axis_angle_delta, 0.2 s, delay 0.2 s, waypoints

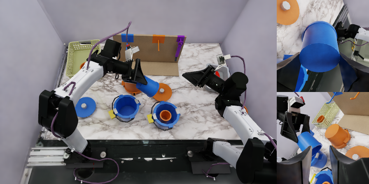R 307 -186 270, 67 74 5, 58 -47 -67, 35. L 299 27 230, 4 -87 -49, -46 -45 76, 71. Camera -109 44 852, 49 -1 -87, -1 -100 0

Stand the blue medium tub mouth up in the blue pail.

right position: -2.6 2.2 1.0; rotation: 0.57 -0.15 0.81 11.1; gripper: 3.4
left position: 1.8 -2.0 2.5; rotation: -0.98 0.11 -0.15 13.9; gripper: 3.0
